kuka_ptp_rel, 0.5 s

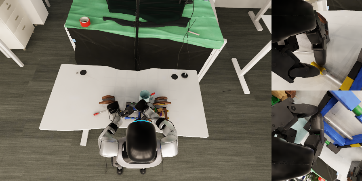R joints -33 -20 52 29 -65 -1 1, 324 -33 22, 19 -14 -97, 55 84 -2, 0, tips 5 79 127, 5 86 121, -44 44 62. L joints -20 17 -36 21 38 47 11, 329 136 16, 9 -5 -99, -98 -17 -8, 8, tips 18 -73 127, 18 -83 128, -33 -36 59. Camera -133 37 1129, 50 -3 -87, -1 -100 2

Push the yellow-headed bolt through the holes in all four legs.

R: PTP_REL {A1 -0.04, A2 -0.14, A3 -0.03, A4 0.24, A5 0.16, A6 -0.47, A7 -0.54}
R: GRIP(0.0)
L: PTP_REL {A1 -0.95, A2 0.00, A3 -0.37, A4 1.62, A5 0.90, A6 0.41, A7 0.55}
L: GRIP(0.0)
